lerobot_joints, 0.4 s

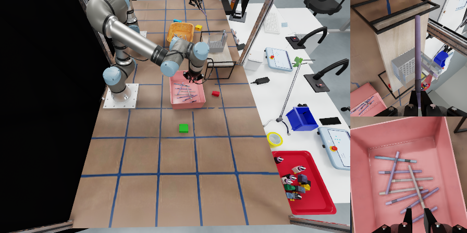R joints 66 -81 100 -101 -78 -108, 532 -397 204, -5 26 -97, 99 -10 -8, 17. L joints -73 -92 -108 -46 41 -70, 623 214 366, 48 -64 -60, 78 0 62, 7. Camera 420 -1111 979, 0 49 -87, 100 -1 -1
{"right_j1.pos": 66.2, "right_j2.pos": -80.9, "right_j3.pos": 100.3, "right_j4.pos": -101.2, "right_j5.pos": -77.5, "right_j6.pos": -107.9, "right_grip.pos": 20, "left_j1.pos": -73.0, "left_j2.pos": -91.5, "left_j3.pos": -107.7, "left_j4.pos": -46.0, "left_j5.pos": 41.3, "left_j6.pos": -69.9, "left_grip.pos": 8}

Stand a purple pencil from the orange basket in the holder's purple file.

{"right_j1.pos": 62.4, "right_j2.pos": -73.1, "right_j3.pos": 100.1, "right_j4.pos": -104.5, "right_j5.pos": -74.9, "right_j6.pos": -131.6, "right_grip.pos": 20, "left_j1.pos": -84.5, "left_j2.pos": -109.5, "left_j3.pos": -91.9, "left_j4.pos": -19.9, "left_j5.pos": 33.5, "left_j6.pos": -127.5, "left_grip.pos": 0}
